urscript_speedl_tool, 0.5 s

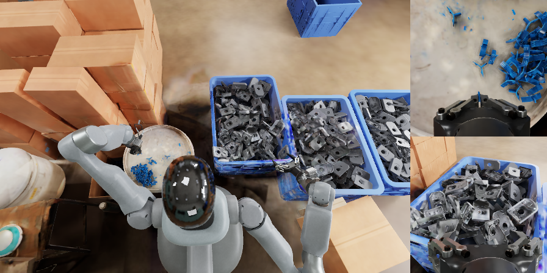R 423 1023 348, -29 58 76, 93 -1 36, 97. L -428 1179 426, 0 100 0, -33 0 -94, 2. Camera 1570, 0 91 42, 100 0 0

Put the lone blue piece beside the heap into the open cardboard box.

speedl(in_tool([0.000, 0.000, 0.000, 0.00, 0.00, 0.00]), a=5) # right
rq_move(0) # right
speedl(in_tool([-0.222, 0.240, -0.020, 0.02, -0.05, -0.75]), a=5) # left
rq_move(255) # left
